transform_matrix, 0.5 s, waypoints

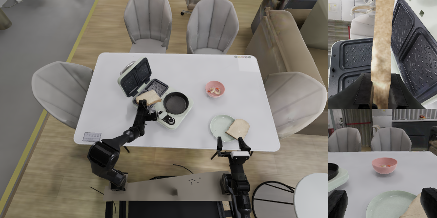R 184 -282 178, 100 4 -3, 4 -100 -1, 83. L 402 172 161, 95 -8 -31, -31 -1 -95, 10. Camera -102 28 1035, 47 3 -88, 3 -100 -2
right matrix: 0.027 0.038 0.999 0.184 -0.005 -0.999 0.038 -0.282 1.000 -0.006 -0.027 0.178; gripper: 0.083
left matrix: -0.077 -0.309 0.948 0.402 -0.996 -0.011 -0.084 0.172 0.036 -0.951 -0.308 0.161; gripper: 0.010

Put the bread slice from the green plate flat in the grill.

left matrix: -0.031 -0.318 0.947 0.412 -1.000 0.007 -0.030 0.190 0.003 -0.948 -0.318 0.145; gripper: 0.005
